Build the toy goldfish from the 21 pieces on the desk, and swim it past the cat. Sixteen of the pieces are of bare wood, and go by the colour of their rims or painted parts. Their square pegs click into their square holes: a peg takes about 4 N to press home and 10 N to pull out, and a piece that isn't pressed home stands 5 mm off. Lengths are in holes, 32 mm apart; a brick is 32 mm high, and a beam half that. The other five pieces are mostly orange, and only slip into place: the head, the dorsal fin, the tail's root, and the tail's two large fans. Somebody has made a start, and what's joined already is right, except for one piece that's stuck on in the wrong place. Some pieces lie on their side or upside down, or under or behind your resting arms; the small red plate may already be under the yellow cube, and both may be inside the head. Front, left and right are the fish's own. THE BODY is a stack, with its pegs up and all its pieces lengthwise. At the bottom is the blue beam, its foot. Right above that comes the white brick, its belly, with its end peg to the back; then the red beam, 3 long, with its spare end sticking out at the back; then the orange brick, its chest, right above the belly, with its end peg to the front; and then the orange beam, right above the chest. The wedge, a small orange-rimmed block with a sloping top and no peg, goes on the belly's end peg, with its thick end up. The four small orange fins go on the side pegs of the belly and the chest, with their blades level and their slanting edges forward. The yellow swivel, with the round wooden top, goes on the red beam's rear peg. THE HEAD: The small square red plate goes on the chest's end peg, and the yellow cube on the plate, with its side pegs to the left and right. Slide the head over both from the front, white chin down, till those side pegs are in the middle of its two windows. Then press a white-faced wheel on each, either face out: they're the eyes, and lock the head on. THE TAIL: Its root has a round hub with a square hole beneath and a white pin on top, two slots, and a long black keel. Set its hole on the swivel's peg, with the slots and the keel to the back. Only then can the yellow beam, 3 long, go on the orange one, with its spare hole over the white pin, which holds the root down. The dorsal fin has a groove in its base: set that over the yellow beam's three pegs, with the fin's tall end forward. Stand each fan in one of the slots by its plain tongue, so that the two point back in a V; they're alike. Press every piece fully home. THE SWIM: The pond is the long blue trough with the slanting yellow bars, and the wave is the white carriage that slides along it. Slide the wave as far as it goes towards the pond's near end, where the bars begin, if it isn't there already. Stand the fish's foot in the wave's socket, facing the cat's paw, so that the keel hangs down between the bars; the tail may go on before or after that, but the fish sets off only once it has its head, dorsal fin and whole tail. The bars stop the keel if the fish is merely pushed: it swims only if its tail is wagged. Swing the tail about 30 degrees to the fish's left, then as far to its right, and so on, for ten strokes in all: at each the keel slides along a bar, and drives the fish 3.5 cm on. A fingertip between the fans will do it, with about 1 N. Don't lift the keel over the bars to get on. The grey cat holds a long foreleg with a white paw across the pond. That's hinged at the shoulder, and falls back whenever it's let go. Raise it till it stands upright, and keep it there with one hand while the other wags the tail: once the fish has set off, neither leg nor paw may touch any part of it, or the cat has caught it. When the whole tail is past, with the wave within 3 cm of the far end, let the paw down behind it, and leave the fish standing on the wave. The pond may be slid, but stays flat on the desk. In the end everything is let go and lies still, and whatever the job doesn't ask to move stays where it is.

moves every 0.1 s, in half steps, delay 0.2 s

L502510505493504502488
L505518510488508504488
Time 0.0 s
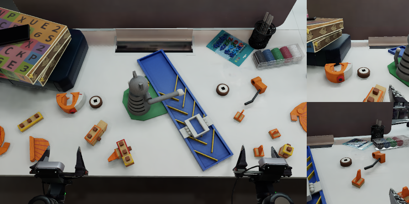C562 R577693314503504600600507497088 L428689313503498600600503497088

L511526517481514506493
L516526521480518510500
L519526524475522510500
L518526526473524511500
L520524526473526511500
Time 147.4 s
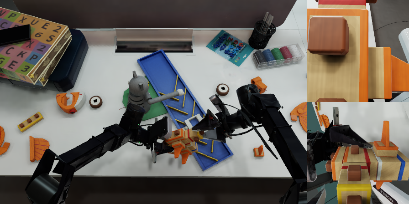C562 R530690325416555494555582483045 L516710321590543488497479402031

R552472502
R565470502499500496500
R554480498
R554510492507500481500
R562536488515500469500
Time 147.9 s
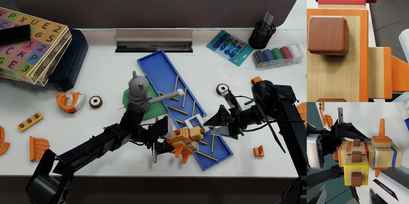C562 R539683326416554495554582483045 L517709322590542488497480402031

R569546491520502461500
R568548493523502459500
R568550494523502459500
R571550498523504459500
R573550498523504459500
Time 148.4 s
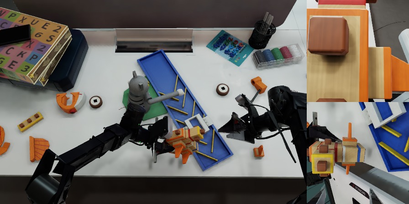C562 R552689323429570505570571492045 L517709322590542488497480402031

R573548498523504459500
R573548498523504459500
R573546498523504459500
R575544499523504459500
R575544499523506459500
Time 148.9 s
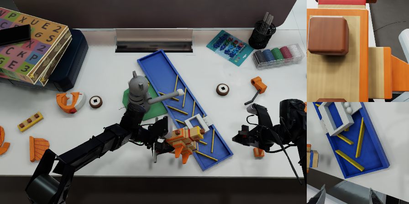C562 R565698321449584519585552500045 L517710322590542488497480402031

R575542499524506457500
R572538500523506459500
R554524504515504471500
R547520504513504475500
R546522502513504477500
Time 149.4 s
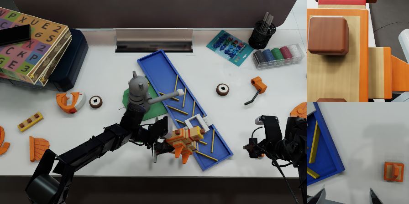C562 R580708318475589537597525505045 L517709322590542488497480402031

R546522502511506476500
R539516503509504480500
R533512501509504482500
R530512500506504483500
R529510502505506485500
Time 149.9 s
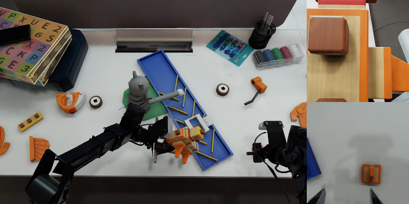C562 R586712318486588544599513506045 L517709322590542488496480402031

R529510502505506487500
R529510502505504487500
R529510502505504485500
R523506502502504488500
R518502502501506492500
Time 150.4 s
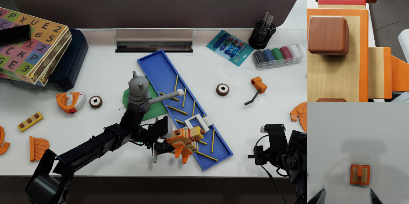C562 R590715318493587549600505506045 L517709322590542488496480402031

R515502501500506494500
R514502503500504494500
R514502503500504494500
R515502501499504496500
R510502501
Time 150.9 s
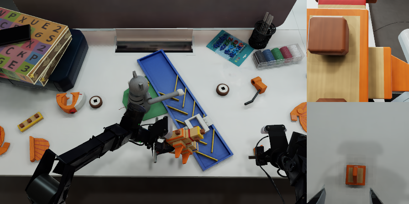C562 R591715318495586550600503506045 L517709322590542488496480402031

R506502500
hold
hold
hold
R499514510499504497482
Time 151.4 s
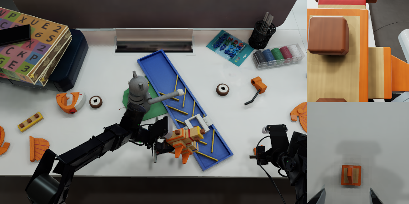C562 R592715318497587550600501504045 L517709322590542488496480402031

R497524520499508497482
R498520516501508498490
R501516515
R501518515
R500520513
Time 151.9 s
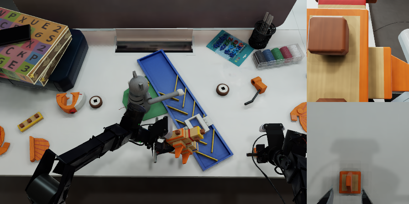C562 R592719320500587550600499502028 L517709322590542488496480402031

R500516511
R500510506
R500510506
R499512508
R499514508
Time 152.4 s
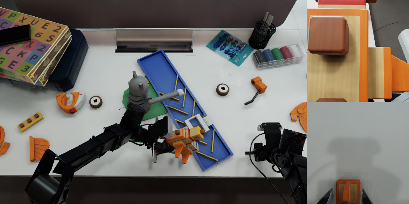C562 R592723323501587550600498501028 L517709322590542488496480402031

R499512508
R499508504
R499504502
hold
hold
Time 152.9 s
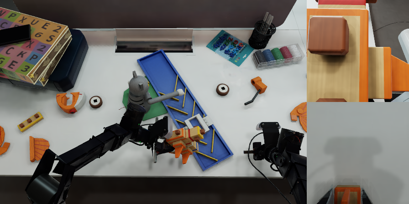C562 R592725324501587550600498501028 L517709322590542488496480402031

hold
R498500499499500502472
R498500499499500502472
R498500499499500502485
R498500499499500502495
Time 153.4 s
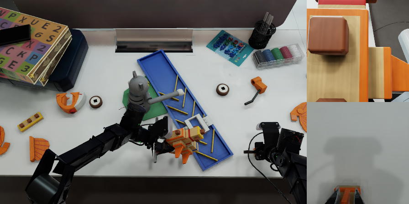C562 R592725324501587550600499501015 L517709322590542488496480402031

R498500499499500502496
hold
R498482499 L497500501507504498490
R500462500 L496500501511506498490
R489444502499498502496 L491498501518510496490
R477440500496496505495 L489498502525512496490
R451456500490492511495 L487498502527514497490
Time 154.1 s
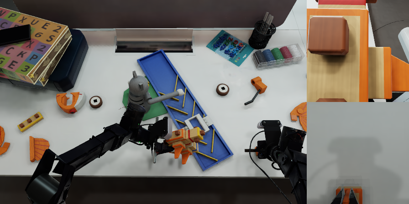C562 R592721325500587550600500501005 L517709321590542487494484401031

R434472502483488517496 L489498502527516495490
R431482503483488517495 L489496502525514496490
R431482503483490517495 L489496500525514496490
R429478502483490517495 L489498500525514496490
R429478502484490520495 L489496500523514495490
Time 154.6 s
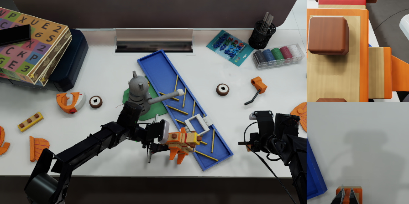C562 R580711326487590542599510509005 L514709322590542486483503401031

R429478502484488520495 L489496500525514496490
R427478503483488519495 L489498500525514494490
R435480504484488515495 L490498499523514495490
R434478500484488515495 L489498500523514495490
R431476497483488517495 L490498499523514495490
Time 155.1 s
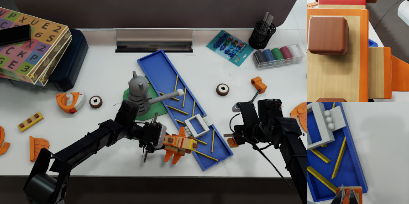C562 R563706328470591528595526517005 L512709323590542485474523406031

R429474496483488517495 L488498498521514495490
R427476495481488517495 L488498498521514495490
R425474497481488519495 L488498498523516495490
R434478495481490517495 L490500499520514497490
R434476494481490517495 L490500499520514497490
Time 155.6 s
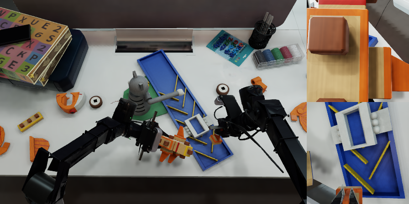C562 R547700329457589513589540522005 L510708323590541484466541416031

R429474492479488516495 L488500498521514495490
R429474492481488517495 L489500496518514496490
R432474488481488517495 L491500497517512495490
R431468490481488517495 L491500495514512497490
R432468488481488517495 L491500495512510496490
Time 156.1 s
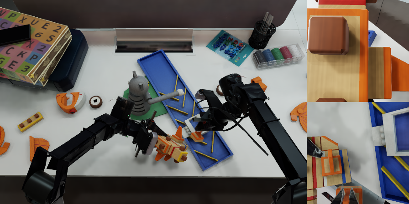C562 R530694330445584496581554523005 L508708324589542482459556428031

R444476503486490516495 L493500495505506498490
R460486517491494514495 L496500494
R469492523494496511495 L498500495
R473492516495494509495 L498500495
R481492506495496507495 L498500495
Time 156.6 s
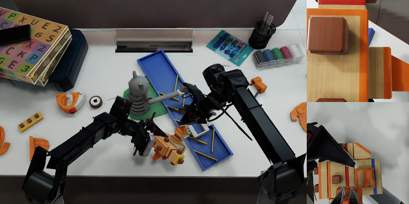C562 R518690332437576485573565522005 L507707324589542481457563435031

R485496495496496505495 L499500496
R483498490498496506495
R481498489498496506495
R482500491498498506495
R482500491496498505495
